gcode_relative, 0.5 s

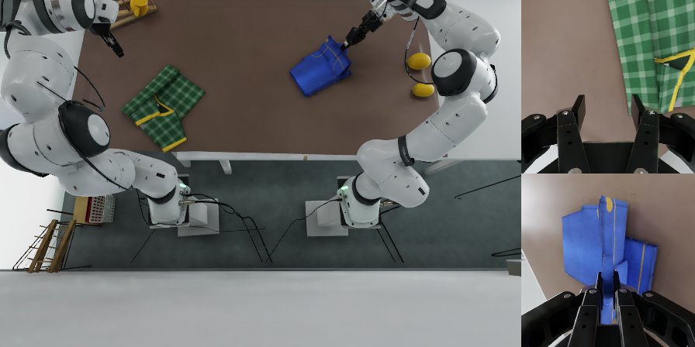R 584 -335 85, -34 62 -70, 40 -58 -71, 12. L 454 540 227, 0 1 -100, -78 -63 0, 51. Camera -237 15 1139, 25 0 -97, 1 -100 0

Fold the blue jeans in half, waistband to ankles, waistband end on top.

T1 G91 G1 X-0.2 Y-1.0 Z-0.6 A-0.2 B0.0 C0.0 S0.2
T2 G91 G1 X0.0 Y0.0 Z0.0 A0.0 B0.0 C0.0 S51.0
